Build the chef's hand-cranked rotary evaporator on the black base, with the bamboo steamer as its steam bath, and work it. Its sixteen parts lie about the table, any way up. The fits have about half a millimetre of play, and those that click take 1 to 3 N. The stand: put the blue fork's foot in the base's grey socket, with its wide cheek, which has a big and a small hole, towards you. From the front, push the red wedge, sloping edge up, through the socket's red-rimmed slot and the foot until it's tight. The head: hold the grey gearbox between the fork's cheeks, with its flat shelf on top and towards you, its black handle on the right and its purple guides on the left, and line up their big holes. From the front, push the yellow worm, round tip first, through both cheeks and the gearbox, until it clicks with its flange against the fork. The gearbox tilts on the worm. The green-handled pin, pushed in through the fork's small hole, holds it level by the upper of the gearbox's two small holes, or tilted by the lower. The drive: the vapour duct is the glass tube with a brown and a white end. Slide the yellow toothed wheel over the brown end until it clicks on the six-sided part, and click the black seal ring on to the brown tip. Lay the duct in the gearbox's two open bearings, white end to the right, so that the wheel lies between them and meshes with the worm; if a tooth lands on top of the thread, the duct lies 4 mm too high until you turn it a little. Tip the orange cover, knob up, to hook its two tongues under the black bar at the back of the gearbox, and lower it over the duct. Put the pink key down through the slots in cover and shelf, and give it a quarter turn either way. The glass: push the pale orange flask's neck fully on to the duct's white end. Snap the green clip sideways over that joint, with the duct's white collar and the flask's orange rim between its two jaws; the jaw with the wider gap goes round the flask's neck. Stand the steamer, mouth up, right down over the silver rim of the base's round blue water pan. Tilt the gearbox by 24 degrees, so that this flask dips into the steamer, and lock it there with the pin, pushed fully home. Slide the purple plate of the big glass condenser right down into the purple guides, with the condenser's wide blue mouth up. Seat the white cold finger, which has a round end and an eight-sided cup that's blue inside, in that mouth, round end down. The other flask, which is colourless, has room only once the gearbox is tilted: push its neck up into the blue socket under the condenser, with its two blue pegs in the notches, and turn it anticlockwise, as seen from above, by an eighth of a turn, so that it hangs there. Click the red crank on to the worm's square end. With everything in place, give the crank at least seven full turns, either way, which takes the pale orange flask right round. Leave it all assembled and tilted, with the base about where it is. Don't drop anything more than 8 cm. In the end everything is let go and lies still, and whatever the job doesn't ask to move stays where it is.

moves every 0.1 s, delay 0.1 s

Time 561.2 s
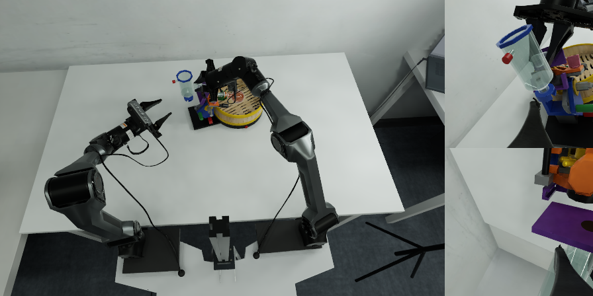C562 R471682407429566525508542410022 L447678382570513570557547433047

R499499510503504502490
R499499510503503501490
R499497510504503501490
R499496509504503502490
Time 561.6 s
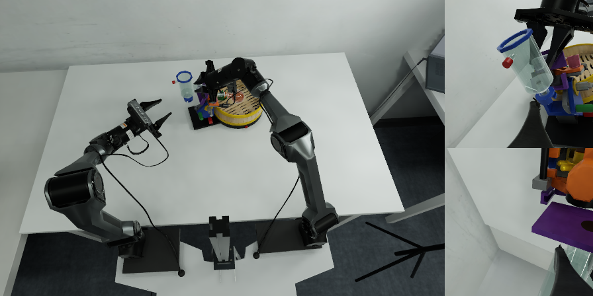C562 R471683408430566525507542410022 L447678382570513570557547433047

R499497508503502501490
R500498506
R500498503
R500500501
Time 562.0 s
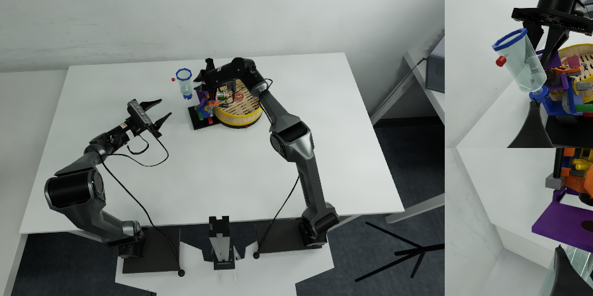C562 R471682410429565528505545411022 L447678382570513570557547433047

hold
hold
hold
hold
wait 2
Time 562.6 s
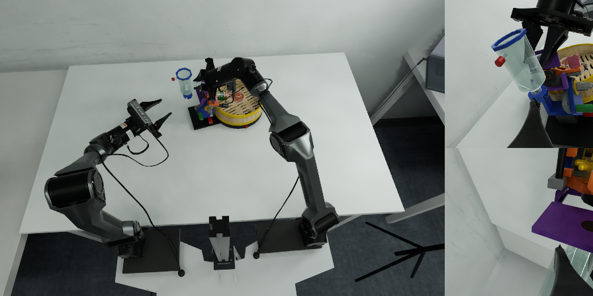C562 R471682410429565529505545411022 L447678382570513570557547433047

R499502499
R498503499500500501490
R497505499
R497506499
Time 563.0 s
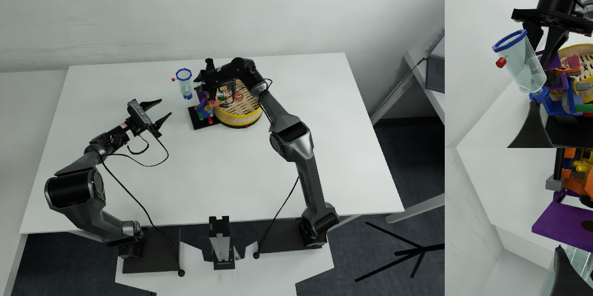C562 R471683410430565528505544410022 L447678382570513570557547433047

R496504499
R496504499
R497502499
R497502500
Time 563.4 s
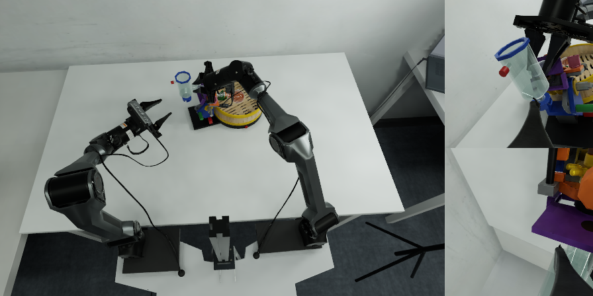C562 R470685409430565528505544410022 L447678382570513570557547433047

R497503500
R497504500
R498503500
hold
